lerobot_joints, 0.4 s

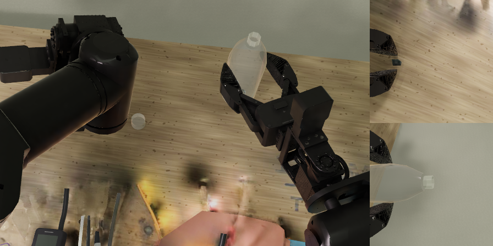R joints -11 -21 11 -109 -23 29 3, 627 -154 128, 92 34 -18, 34 -94 0, 65. L joints -89 0 -117 -42 -158 -55 72, 567 156 13, -6 26 -96, 98 22 0, 24. Camera 157 1 866, 43 -6 -90, -2 -100 6
{"right_j1.pos": -10.7, "right_j2.pos": -20.9, "right_j3.pos": 11.5, "right_j4.pos": -109.3, "right_j5.pos": -22.7, "right_j6.pos": 28.7, "right_j7.pos": 3.1, "right_grip.pos": 71, "left_j1.pos": -89.0, "left_j2.pos": 0.5, "left_j3.pos": -116.8, "left_j4.pos": -41.8, "left_j5.pos": -157.9, "left_j6.pos": -55.2, "left_j7.pos": 72.2, "left_grip.pos": 26}

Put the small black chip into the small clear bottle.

{"right_j1.pos": -10.7, "right_j2.pos": -20.9, "right_j3.pos": 11.5, "right_j4.pos": -109.3, "right_j5.pos": -22.7, "right_j6.pos": 28.7, "right_j7.pos": 3.1, "right_grip.pos": 56, "left_j1.pos": -88.9, "left_j2.pos": 0.8, "left_j3.pos": -116.6, "left_j4.pos": -42.5, "left_j5.pos": -158.0, "left_j6.pos": -55.3, "left_j7.pos": 71.8, "left_grip.pos": 9}
